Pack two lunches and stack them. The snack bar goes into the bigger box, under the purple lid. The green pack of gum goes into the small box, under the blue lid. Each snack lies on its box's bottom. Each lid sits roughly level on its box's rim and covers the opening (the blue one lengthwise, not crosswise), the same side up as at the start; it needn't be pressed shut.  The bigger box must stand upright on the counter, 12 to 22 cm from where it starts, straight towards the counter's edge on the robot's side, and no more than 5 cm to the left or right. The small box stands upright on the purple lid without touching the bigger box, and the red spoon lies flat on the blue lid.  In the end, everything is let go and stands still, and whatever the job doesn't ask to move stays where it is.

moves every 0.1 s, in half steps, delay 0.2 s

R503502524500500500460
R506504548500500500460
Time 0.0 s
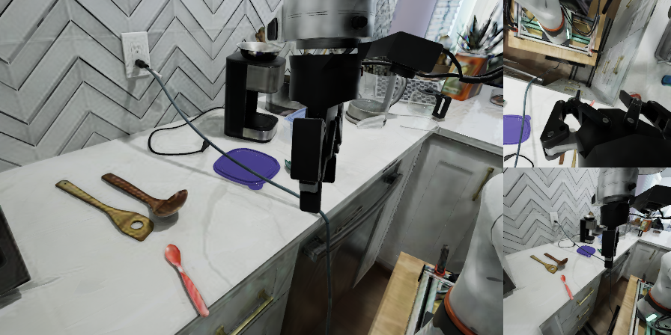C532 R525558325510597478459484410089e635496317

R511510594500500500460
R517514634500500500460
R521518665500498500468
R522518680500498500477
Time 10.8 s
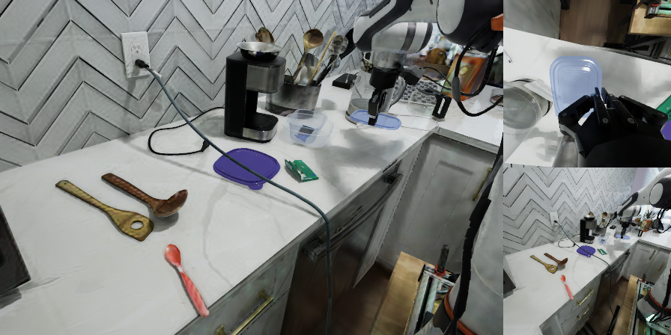C532 R607600484502600498440500420012e593500370

R517568502504518505490
R509558505505512503490
R502550505505506503490
R495544504507504504490
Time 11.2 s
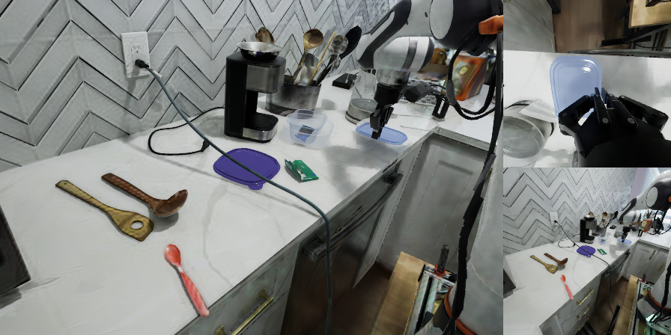C532 R611610483502600497432499427012e592502373

R493532505506504506490
R493520505506502506490
R493510505506502506490
R493506505506500506490
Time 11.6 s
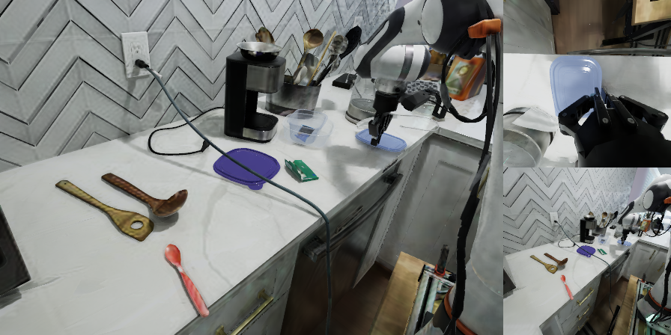C532 R611615483503600498431500428012e591503374

R493506505504500505514
R494506503504500505513
R495504502504500505513
R496504500
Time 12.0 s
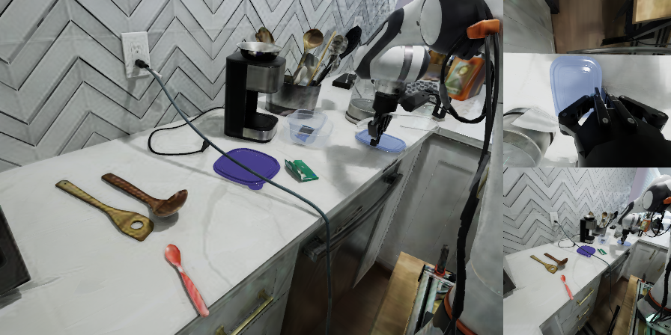C532 R611615484502600499430500428023e591504375

R496500498
R497498496
R496498495
R497498494
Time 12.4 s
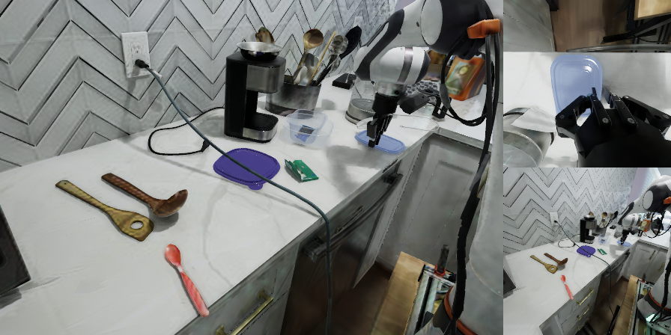C532 R611616484501600500430501428025e591503375

R497498496
R499498497
hold
hold
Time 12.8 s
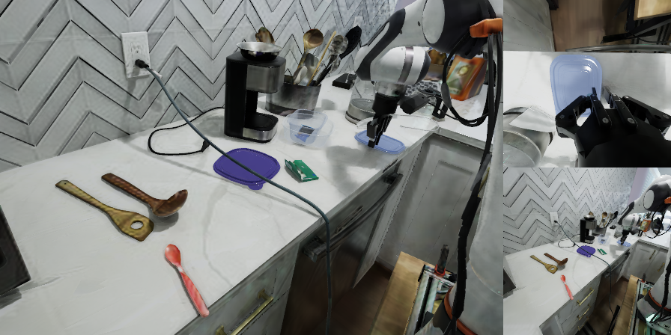C532 R610616484500600500431500428025e592503374

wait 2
R499474502500500500505
R495450504501498503505
R464418521504494514500
R436394536507488524500
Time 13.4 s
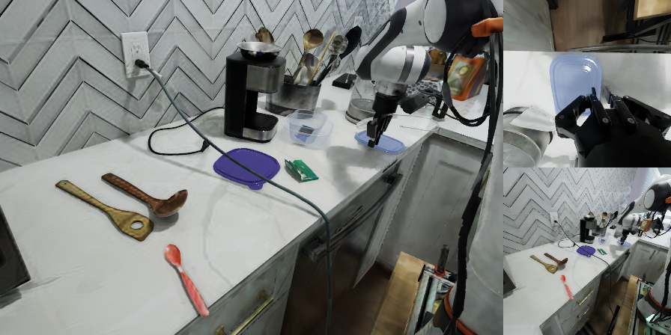C532 R610613485499600502431500428030e593502373

R399384553511484540500
R379384565512480550500
R365412575515474558500
R356442584517470561500
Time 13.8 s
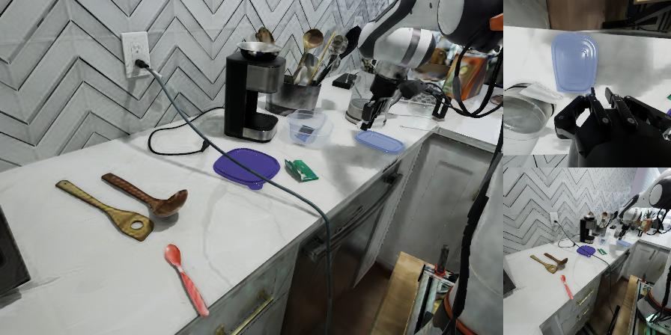C532 R597598491482598509436495424030e595501371

R359474586518470560500
R367498588516470556500
R394514575511474542500
R419518563507478533500
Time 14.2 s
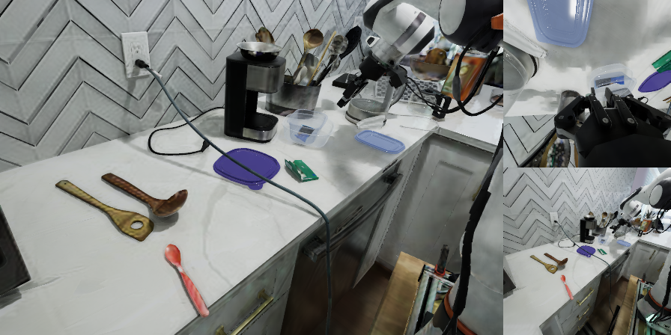C532 R574588503446583517451486414030e596504376

R450518543503484520500
R471514525499490511500
R484510514496492503500
R487508507495494502500
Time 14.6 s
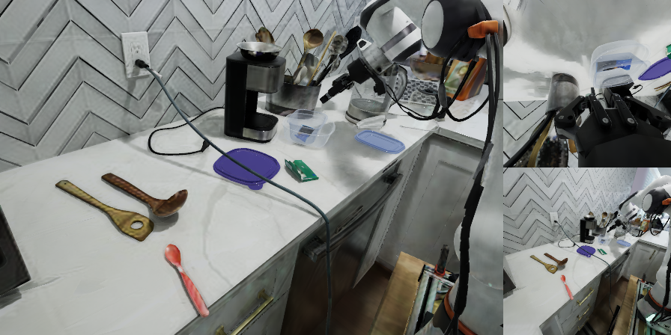C532 R567589509437576517457485411030e596507382

R489510503495494502500
R490514502495494502500
R494516503496496500500
R495512504
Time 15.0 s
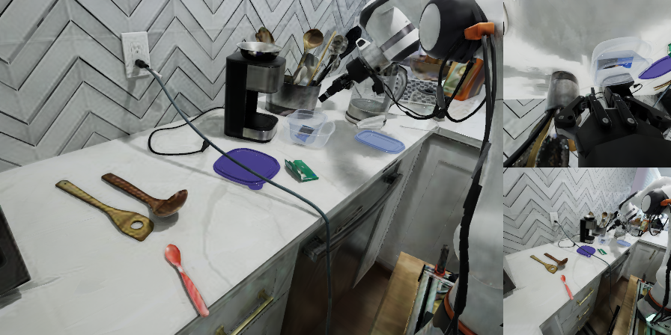C532 R566589509436575516459484410030e596509383

R498506504
hold
R502496501
R503496499
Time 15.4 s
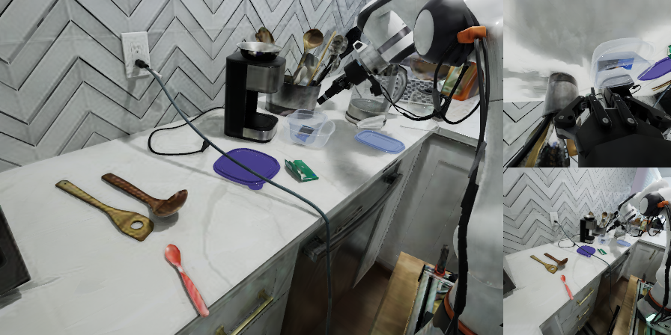C532 R565591510436576514460483410030e595510385

R502496496
R502498496
R500498496
R500498496
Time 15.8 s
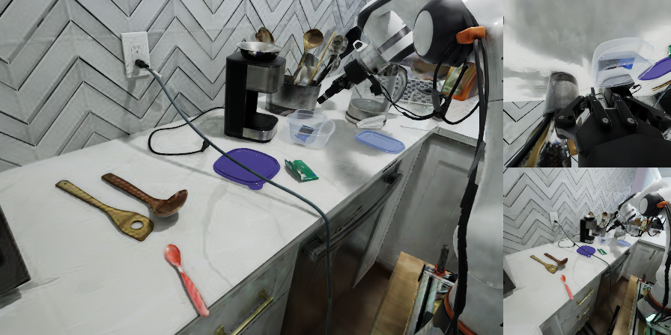C532 R566590510436576514460483410030e595511385

R500498496
R500498496
R498498495
R491518495
R484538496500498500500
R480550499
R482558504
R484558509
R485556515
R492542516505500498500
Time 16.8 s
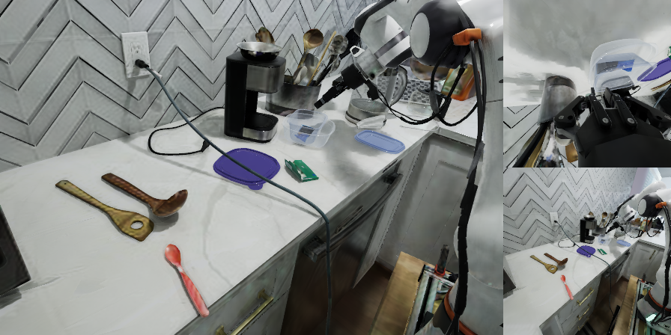C532 R563597509435575511461480410030e594512387

R494528515506500497500
R499518515506500497500
R499512515508500498500
R499510515508500498470
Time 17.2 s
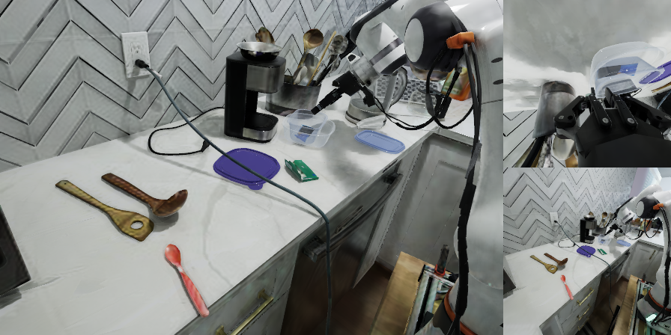C532 R562600509435575511461479410030e593513388

R499510515508500498470
R499510511505500498474
R501510507503500499484
R503506504502500501493
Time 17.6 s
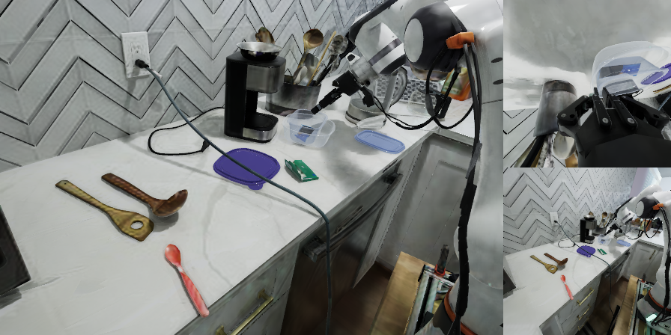C532 R561600511436576513461482410007e593513388

R504506502500500500495
R504486502500500500495
R504466502500500500495
R504436502
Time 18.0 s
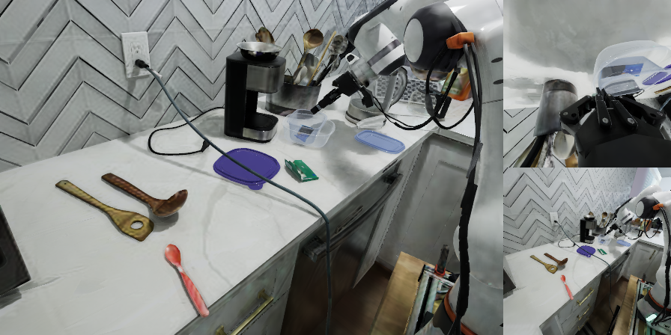C532 R561600511435575513461482410006e593513388

R503406499
R501398494
R501404485
R504432480492498498495
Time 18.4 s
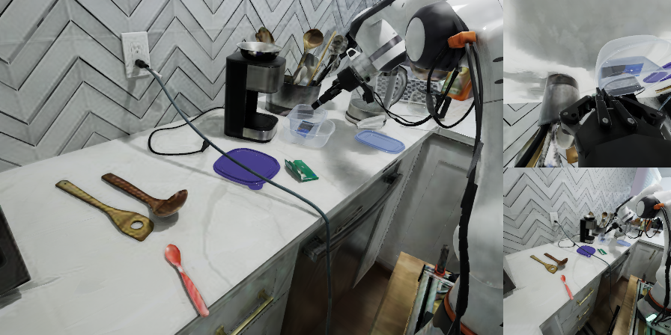C532 R561592514435574516461486409006e594512387

R505458478490498497495
R507476479490498497495
R507484479490498497495
R505484478490498497495
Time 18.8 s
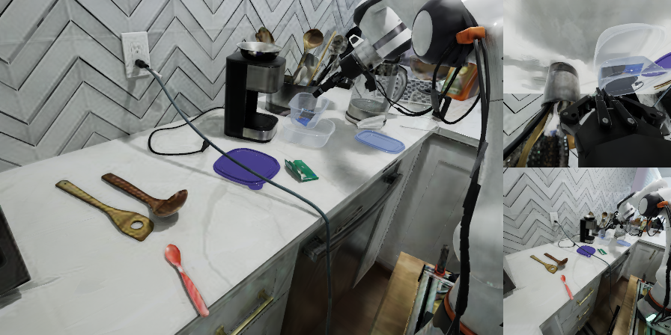C532 R561587514435574517461486409006e595511385

R505484478490498497495
R505484482492500498495
R504486488
R501490494
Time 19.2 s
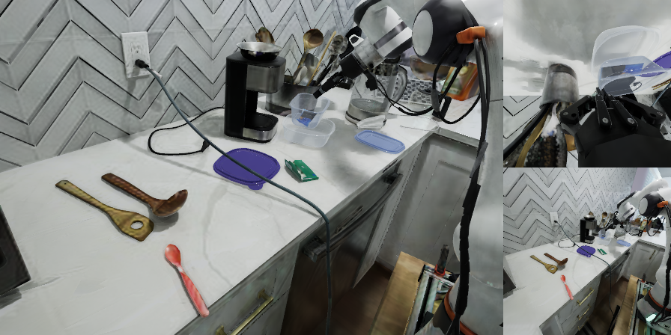C532 R562586512436575514461484409006e595510385

R499496497
hold
R497504501
R497504501
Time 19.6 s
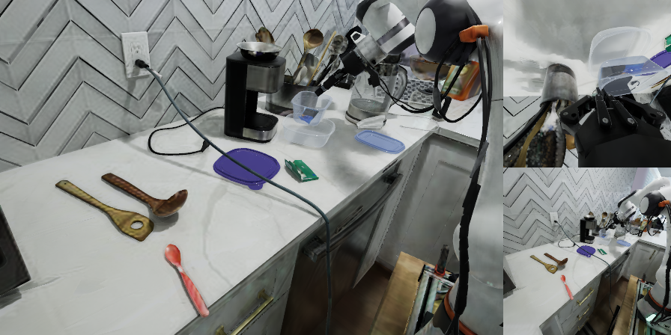C532 R562584511436575513461483410006e595510384

R497504501
R499504502
R501504503
R502504501
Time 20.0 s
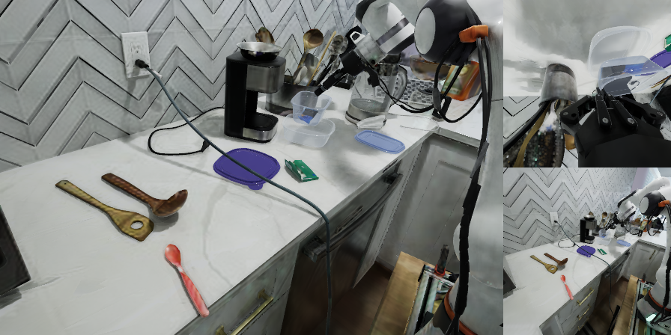C532 R562584511436575513461483410006e595510384

R502504501
R502504501
R499504502
R505504498497510496495
R510504494495520493495
R523502487490540485495
R527496478488556480495
R530488466484568478495
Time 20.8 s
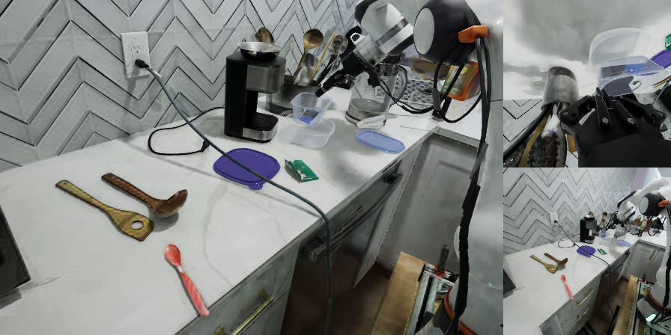C532 R564586511442579517450481416006e594508381

R529482454482574479495
R529482445478578482495
R531484442475578482495
R527488440472578485495
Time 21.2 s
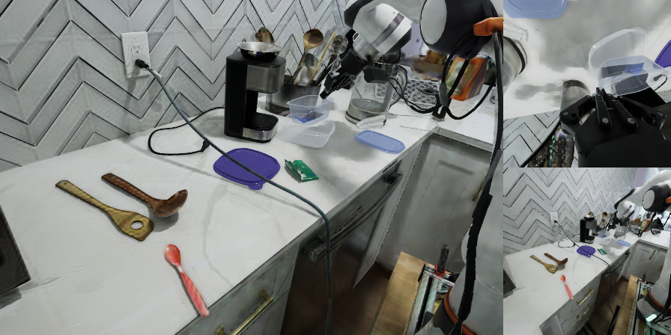C532 R568586508459588525424482438006e592503375

R524490442471578487495
R518492444470580488495
R512492443468578492495
R505494439465578497495
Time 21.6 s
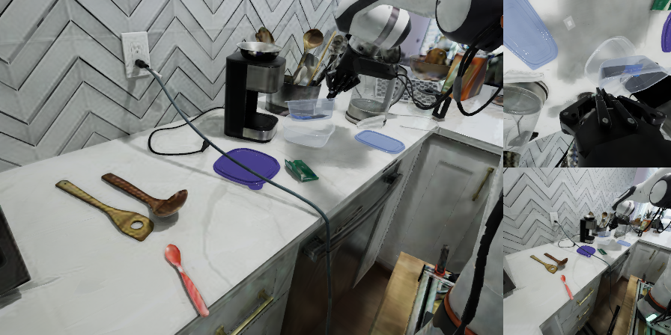C532 R572585501478595523404483476006e592500368

R502492440463578501495
R497490442461578504495
R492488446463578505495
R486488450464578508495
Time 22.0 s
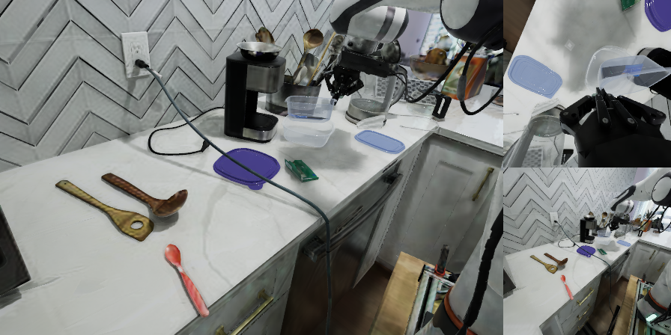C532 R573586492486598512403484519006e591499366

R481492454465578511495
R473494456465578515495
R465496459466578521495
R456498463471578525495
